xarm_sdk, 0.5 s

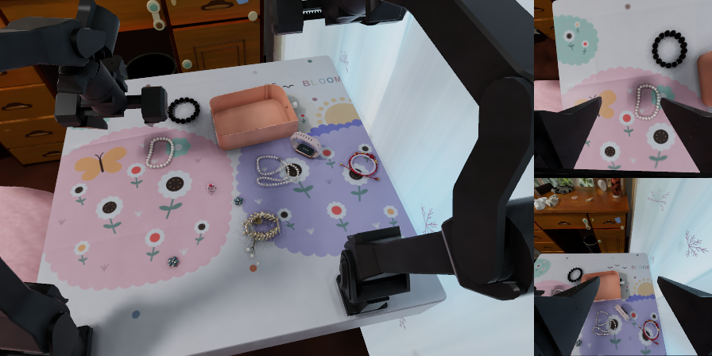R 358 -232 282, 75 0 -66, -1 -100 -1, 83. L 387 135 84, 32 -1 -95, -9 -100 -2, 86. Camera -112 -52 563, 55 -11 -83, -19 -98 0
right.set_servo_cartesian([358.1, -231.7, 281.6, -179.5, -48.8, -0.7])
right.set_gripper_position(820)
left.set_servo_cartesian([387.0, 134.6, 84.1, -178.8, -18.3, -5.8])
left.set_gripper_position(847)

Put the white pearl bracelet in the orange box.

right.set_servo_cartesian([358.1, -231.7, 281.3, -179.5, -48.9, -0.7])
left.set_servo_cartesian([377.9, 114.3, 30.1, -177.1, -11.0, -7.3])
